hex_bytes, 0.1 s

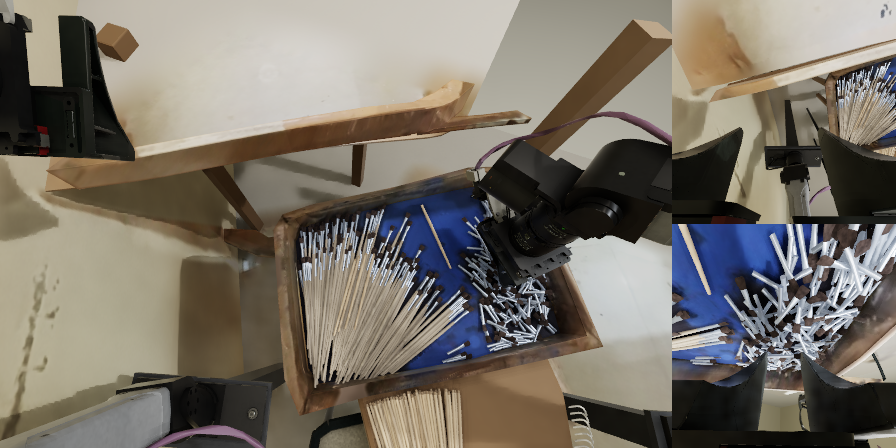R 270 521 102, 1 100 -1, 92 0 39, 38. L -257 258 180, 4 88 48, 100 0 -8, 87. Camera 577, -3 94 34, 100 3 0

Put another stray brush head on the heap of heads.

8018007FA7F37EA8016A4800800800800800800000
